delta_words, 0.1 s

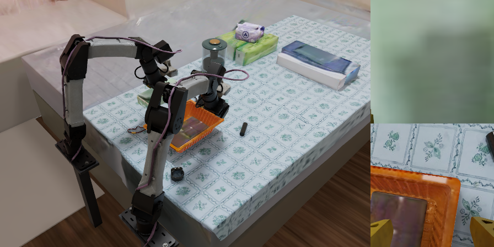R 109 814 1069, 19 86 48, 82 13 -56, 63. L -104 803 1173, 24 95 20, 68 -2 -73, 73. Camera 943, 0 64 77, 100 0 0

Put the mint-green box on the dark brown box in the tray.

R right 35 down 1 away 8 ccw 6 tipright 2 close 3 L right 21 up 1 near 27 ccw 2 tipleft 1 close 42
